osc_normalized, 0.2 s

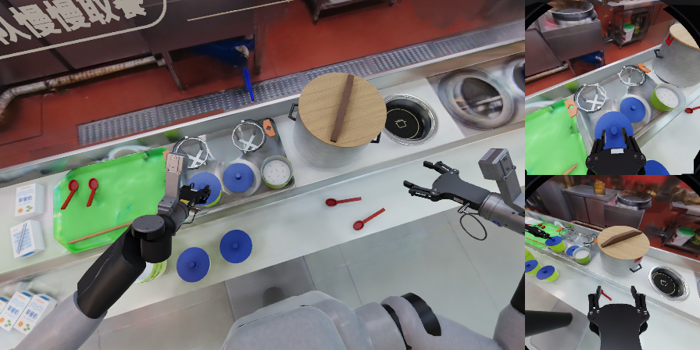R 262 -433 264, 76 30 -57, 38 -92 3, 70. L 453 119 127, 56 -32 -76, -50 -87 0, 40. Camera 187 4 845, 32 -11 -94, -31 -95 0

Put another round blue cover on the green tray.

[0.000, 0.000, 0.000, 0.000, 0.000, 0.000, -1.00, 0.021, -0.016, -0.039, 0.000, 0.000, 0.000, -0.13]
